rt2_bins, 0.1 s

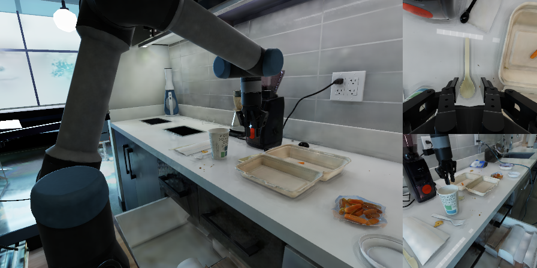R 622 119 106, 0 -5 -100, 9 -99 5, 33. Camera -17 -426 316, 57 79 -24, 80 -60 -5

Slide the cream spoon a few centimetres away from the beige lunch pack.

0 128 127 132 130 129 128 34
